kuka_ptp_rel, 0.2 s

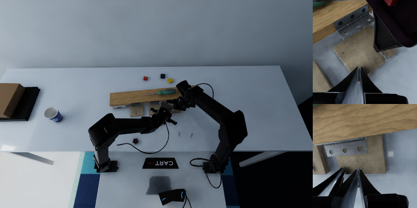R joints 26 100 75 -48 -11 32, 320 -97 43, 15 29 -94, -3 -95 -30, 3. L joints -58 104 53 14 -18 -13, 308 -53 21, 68 -44 -59, -55 -83 -2, 3. Camera -145 6 933, 49 1 -87, 1 -100 -1

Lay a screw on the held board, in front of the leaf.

R: PTP_REL {A1 0.06, A2 0.06, A3 -0.44, A4 1.59, A5 -0.90, A6 0.94}
R: GRIP(1.0)
L: GRIP(1.6)
